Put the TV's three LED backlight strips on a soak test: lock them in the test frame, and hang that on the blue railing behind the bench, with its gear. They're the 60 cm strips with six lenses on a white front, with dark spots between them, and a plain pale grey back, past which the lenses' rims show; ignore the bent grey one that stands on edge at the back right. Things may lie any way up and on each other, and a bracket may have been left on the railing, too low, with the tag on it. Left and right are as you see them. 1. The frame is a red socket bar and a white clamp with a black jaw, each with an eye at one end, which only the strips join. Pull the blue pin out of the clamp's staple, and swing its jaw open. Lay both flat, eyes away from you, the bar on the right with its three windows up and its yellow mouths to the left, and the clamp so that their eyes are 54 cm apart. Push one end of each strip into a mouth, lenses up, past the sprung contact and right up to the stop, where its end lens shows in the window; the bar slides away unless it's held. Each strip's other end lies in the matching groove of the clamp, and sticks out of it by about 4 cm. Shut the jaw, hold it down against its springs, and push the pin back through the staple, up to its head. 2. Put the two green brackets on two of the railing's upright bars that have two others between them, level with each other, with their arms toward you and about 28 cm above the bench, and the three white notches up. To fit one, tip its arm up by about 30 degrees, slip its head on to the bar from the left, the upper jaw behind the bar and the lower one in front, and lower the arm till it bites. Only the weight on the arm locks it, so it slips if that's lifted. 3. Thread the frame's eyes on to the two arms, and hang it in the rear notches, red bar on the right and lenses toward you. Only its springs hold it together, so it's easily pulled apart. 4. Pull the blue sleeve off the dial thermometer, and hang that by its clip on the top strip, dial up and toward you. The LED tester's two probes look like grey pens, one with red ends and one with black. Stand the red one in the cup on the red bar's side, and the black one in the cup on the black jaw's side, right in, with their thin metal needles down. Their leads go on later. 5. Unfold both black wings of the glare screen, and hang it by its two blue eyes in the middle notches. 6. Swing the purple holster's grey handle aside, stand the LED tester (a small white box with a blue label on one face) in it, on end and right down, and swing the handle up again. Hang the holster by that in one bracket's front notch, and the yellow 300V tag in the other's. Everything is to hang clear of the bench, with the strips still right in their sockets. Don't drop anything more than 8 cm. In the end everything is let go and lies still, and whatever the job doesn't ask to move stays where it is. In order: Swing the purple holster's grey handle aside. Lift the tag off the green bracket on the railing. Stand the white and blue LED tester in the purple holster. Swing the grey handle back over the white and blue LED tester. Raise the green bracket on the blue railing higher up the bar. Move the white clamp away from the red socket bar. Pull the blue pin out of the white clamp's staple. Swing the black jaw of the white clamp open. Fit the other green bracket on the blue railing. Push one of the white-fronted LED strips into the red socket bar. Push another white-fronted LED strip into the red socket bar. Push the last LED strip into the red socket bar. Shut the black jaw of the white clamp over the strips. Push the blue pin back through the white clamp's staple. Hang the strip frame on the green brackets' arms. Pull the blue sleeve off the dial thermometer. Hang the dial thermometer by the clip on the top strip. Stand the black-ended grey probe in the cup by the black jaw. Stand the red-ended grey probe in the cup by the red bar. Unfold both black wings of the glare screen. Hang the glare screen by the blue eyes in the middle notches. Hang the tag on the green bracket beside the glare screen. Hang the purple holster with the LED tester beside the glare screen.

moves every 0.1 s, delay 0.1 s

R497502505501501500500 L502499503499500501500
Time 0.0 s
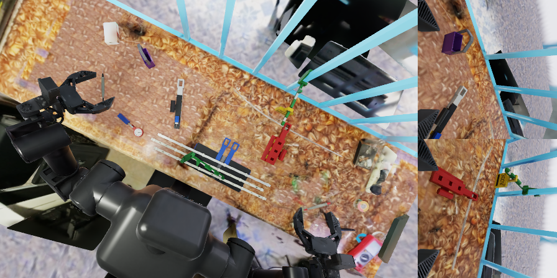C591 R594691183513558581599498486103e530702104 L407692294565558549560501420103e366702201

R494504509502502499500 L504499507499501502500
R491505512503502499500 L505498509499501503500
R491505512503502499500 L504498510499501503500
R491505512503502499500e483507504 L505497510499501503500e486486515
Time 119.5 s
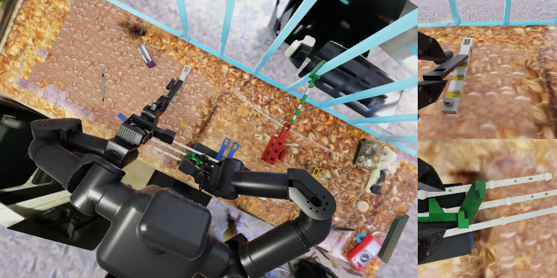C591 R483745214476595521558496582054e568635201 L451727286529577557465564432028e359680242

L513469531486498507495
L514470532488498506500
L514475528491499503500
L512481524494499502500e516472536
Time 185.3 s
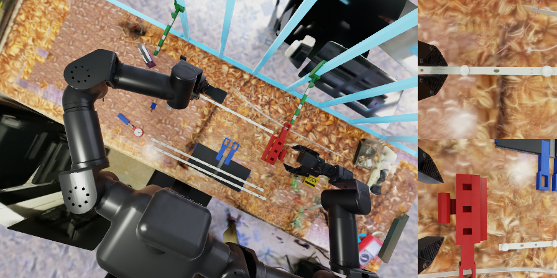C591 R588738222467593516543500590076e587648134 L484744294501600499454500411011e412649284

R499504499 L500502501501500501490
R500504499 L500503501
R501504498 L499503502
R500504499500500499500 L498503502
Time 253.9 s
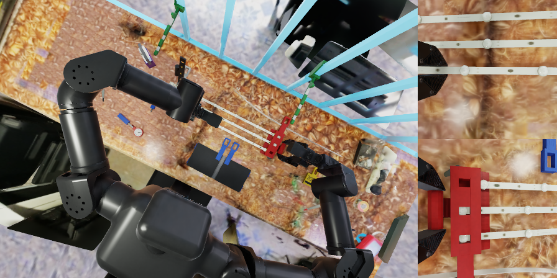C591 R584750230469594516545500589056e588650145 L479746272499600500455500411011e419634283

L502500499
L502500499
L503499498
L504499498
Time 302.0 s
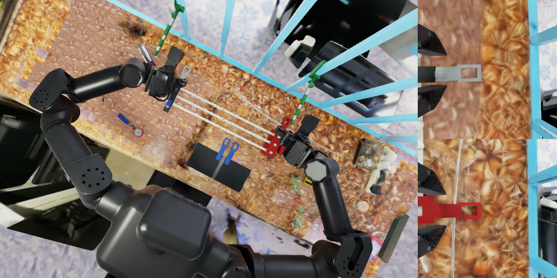C591 R584740252515594530590500455045e588651156 L463743313515594531588501452044e376667269

R500504501 L502501500500499500500
R500504501 L502501500500498499500
R500504501 L502502499
R500504501 L502502499499499499500
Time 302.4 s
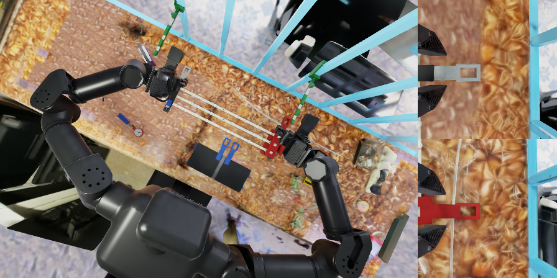C591 R584741253515594530590500455045e588651157 L463743313515594531589501454044e376668269

R500504501 L503502500499498499500
R500504500 L503501500
R500503499 L502501499
R500502499
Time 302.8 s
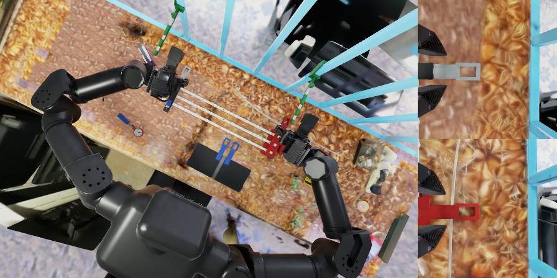C591 R584742253515594530590500455045e588652158 L464743313516594531589500455044e377668269

R500502499
R500502499
R500502499
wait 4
R501503501 L500502500
R501505502 L501504501
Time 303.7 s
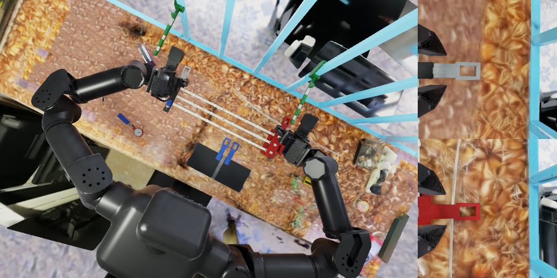C591 R585742253515594530590500456045e588652158 L464744313516594531590500455044e377668269

R501506501 L501505502
R501505501 L501505501
R501505501 L501505501
R500505501 L501504500
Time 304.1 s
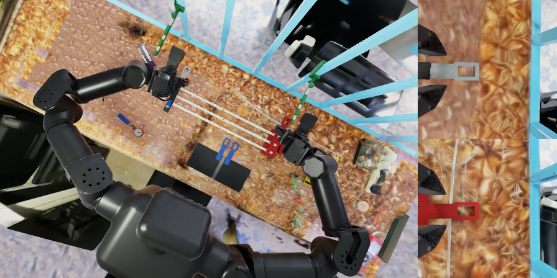C591 R585744254515594530590500455045e588652159 L464745313516594531590500456044e377669269

R500504500 L501504500
R501504500 L501503501
R501503501 L501503501500501501500
R500503501 L501503501
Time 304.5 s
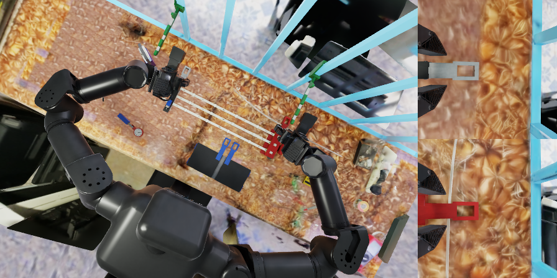C591 R585746254515594530590500455045e588653159 L465747314515594531590500456044e378670269

R500502501 L501502501
R501503500 L500501501
R501503500 L500502500
R500503500 L501502500
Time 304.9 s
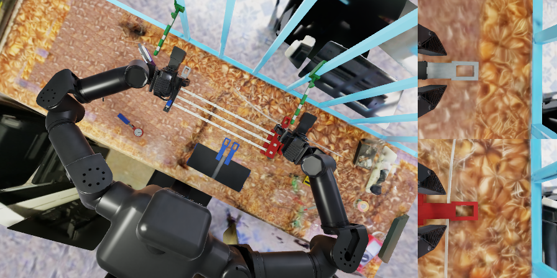C591 R586747254515594530590500455045e588653160 L465747314515594531589500455044e379670269

R500502501 L501502500
R500502501 L501502500
R501502501 L500503501
R501503500 L500503500
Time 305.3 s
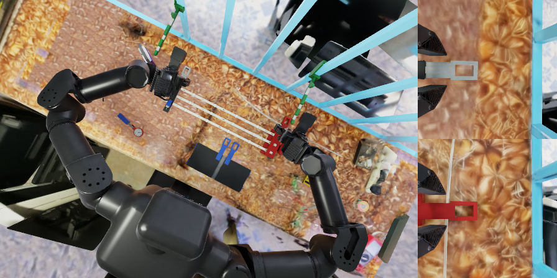C591 R586748255515594530590500456045e588654160 L465748315515594531589500455044e379670269

R501503500 L500503500
R500502500 L501502500
hold
hold
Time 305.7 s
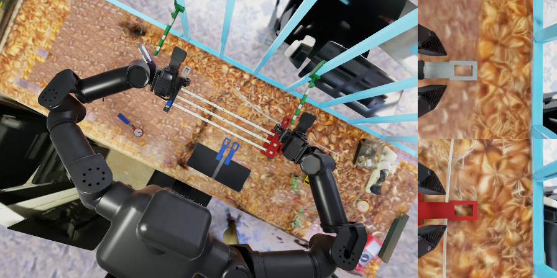C591 R586749255515594530590500455045e587654160 L465749315515594531589500455044e379671269

hold
hold
R500500500500501500460 L500500500500501500460
R500500500500501500460 L500500500500501500460
R499500500500500500466 L500500500500500500466
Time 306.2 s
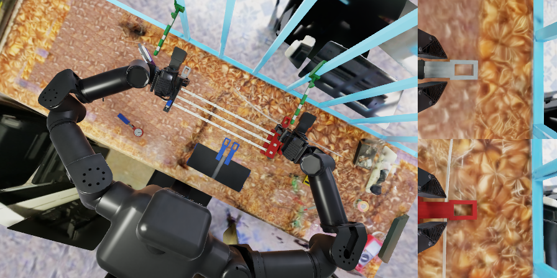C591 R586749255515594530589500455029e587654160 L465749315515594530589500454029e379671269

R499500500500500500478 L500500500500500500477
R499500500500500500478 L500500500500500500477
R499500500500500500478 L500500500500500500477
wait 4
R498486499502500500490 L499485498502500499490
R497471497504500499490 L499471496504500498490
R497463497511500495490 L499463495511500494490
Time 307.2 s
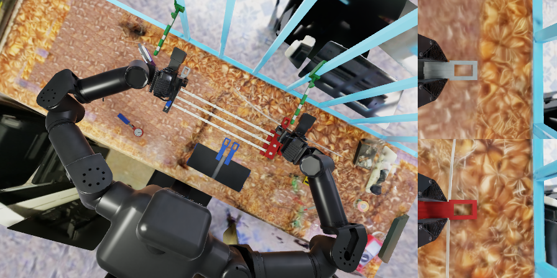C591 R585745253516594531589500455024e588653155 L465745313516593532589501454024e376668268

R495463497517500492490 L497464494516500491490
R489468490518499492490 L491470486516501491490
R486470487517499493490 L489473484516501492490
R484471486517499493490 L487473483516501492490
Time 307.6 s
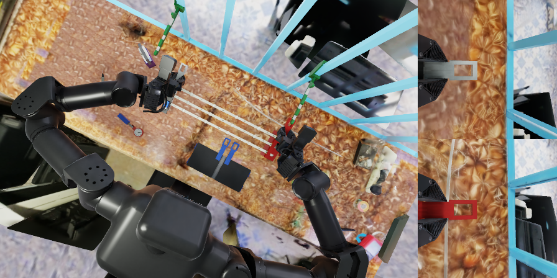C591 R584732252526582551589500455024e588651141 L463732312526582552589500455024e366661262

R483473486517500492490 L485475482516500492490
R481476486516500493490 L483477482515500493490
R480477486516500493490 L483479481515501493490
R481478488516500493490 L483479484515501493490
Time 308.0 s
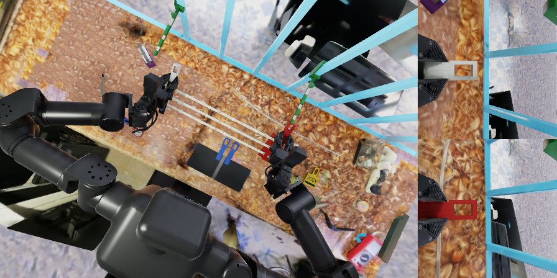C591 R578719247537560571589500454024e584651126 L458718307536558573589501455024e355649253

R480480488516499493490 L482481484514500493490
R482481491516499493490 L484481488515500492490
R483482492516500494490 L485483490515500492490
R485483496516500493490 L486484495515500493490
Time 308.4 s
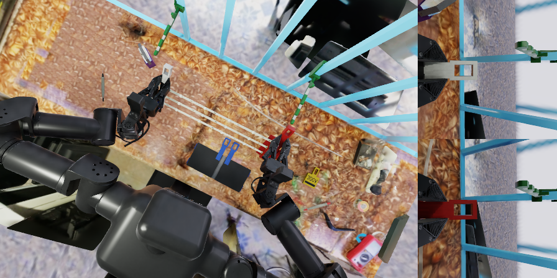C591 R572708244542535583589500455024e583654122 L451708304542534584589502455024e352644249

R486484500516499493490 L488484498515500493490
R489485504515499493490 L491483503515500492490
R492485507515500492490 L494483506515500491490
R494484509517500492490 L495482508516500491490
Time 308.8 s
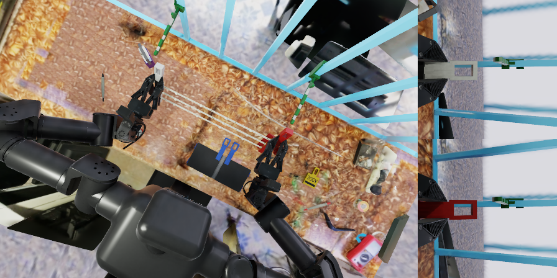C591 R567700245545509589589501455024e584659127 L447700305544509589589502455024e353649249

R495485509517499492490 L496483508517500491490
R496487509516499492490 L498484508517500491490
R498486510517500491490 L500485508517500491490
R500488509517500491490 L502486508517500491490
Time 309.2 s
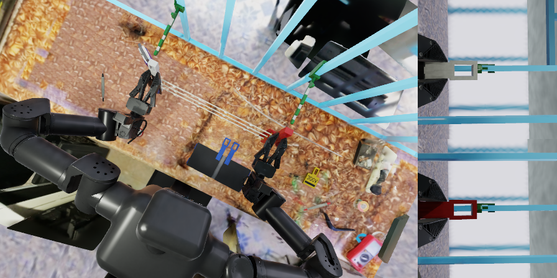C591 R566694248544482588589501455024e584667137 L446694307544482588590502456024e356658251

R501490509517500491490 L503488508517501491490
R501494506510500495490 L503492505510501494490
R500498504503500498490e497508501 L502496503503500498490e501510497
R500498501e498504495 L501496500e498504495
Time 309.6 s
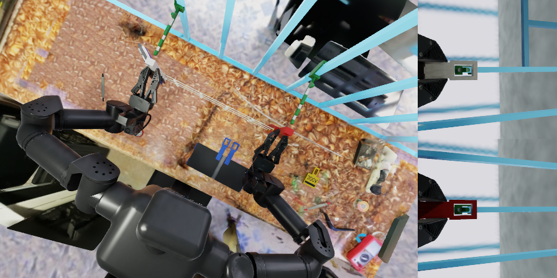C591 R566692250542467584590501456024e583673144 L446691310542466584590502456024e359666253

L500501498
R500498500 L501501498
R501497500 L501498499
R501497501 L501498499
